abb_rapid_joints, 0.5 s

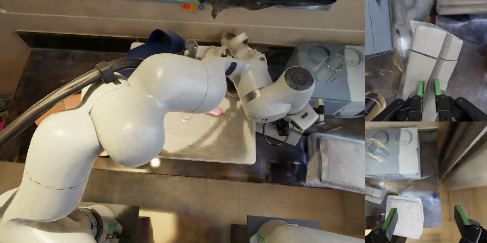R joints -7 -35 -40 -137 -1 130 -43, 350 -650 398, 49 1 -87, 0 -100 -2, 91. L joints -27 50 -34 -91 30 141 20, 396 -310 61, 1 -19 -98, -100 -1 -1, 20. Camera 70 -3 946, 33 4 -94, 8 -100 -2
T_ROB_R: MoveAbsJ [-7.0,-34.9,-40.4,-137.0,-1.1,129.6,-42.8], vmax, fine, tool0;
T_ROB_R: g_MoveTo 90.8;
T_ROB_L: MoveAbsJ [-27.3,49.6,-34.1,-91.5,30.0,140.7,19.7], vmax, fine, tool0;
T_ROB_L: g_MoveTo 19.6;

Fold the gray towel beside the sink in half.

T_ROB_L: MoveAbsJ [-26.1,46.5,-35.5,-92.5,28.4,138.0,20.3], vmax, fine, tool0;
T_ROB_L: g_MoveTo 23.5;
